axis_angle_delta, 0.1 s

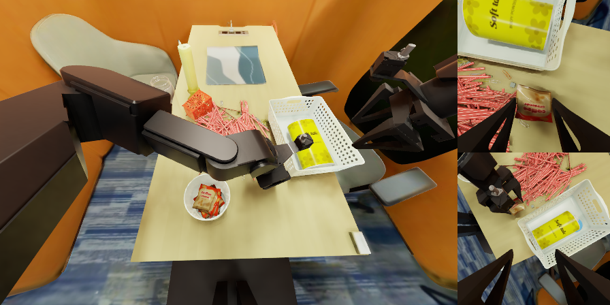R 400 -245 220, 16 34 -93, 91 -42 0, 69. L 386 -107 74, 19 -48 -86, -95 -30 -4, 59. Base. Camera 221 24 444, 51 -2 -86, -2 -100 1

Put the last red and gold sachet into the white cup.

right gripper: 6.8
left position: -0.5 1.6 1.1; rotation: 0.72 0.07 -0.69 3.8; gripper: 5.5
base: 0.0 0.0 0.0
